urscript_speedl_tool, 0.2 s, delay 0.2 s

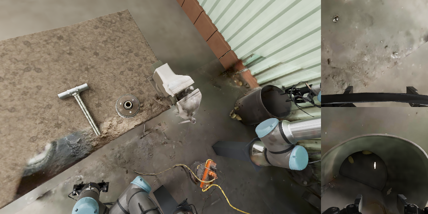R 1137 728 278, 0 100 0, -68 0 74, 60. L -134 834 -234, -12 99 1, -99 -12 3, 88. Camera 1128, 25 95 20, 97 -26 0

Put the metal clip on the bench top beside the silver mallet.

speedl(in_tool([0.000, 0.000, 0.000, 0.00, 0.00, 0.00]), a=5) # right
rq_move(79) # right
speedl(in_tool([0.175, -0.125, 0.259, 0.12, 0.01, 0.40]), a=5) # left
rq_move(0) # left
